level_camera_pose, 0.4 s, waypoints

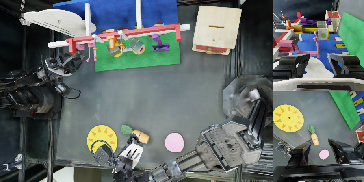R -198 729 -158, -21 86 47, 57 -28 77, 57. L -389 693 179, 92 1 38, 0 100 -2, 40. Camera 875, -23 97 5, 97 23 0
R450682211479586547557472577057 L403673295592501538500600498040

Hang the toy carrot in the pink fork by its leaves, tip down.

R451690203491589544537462585057
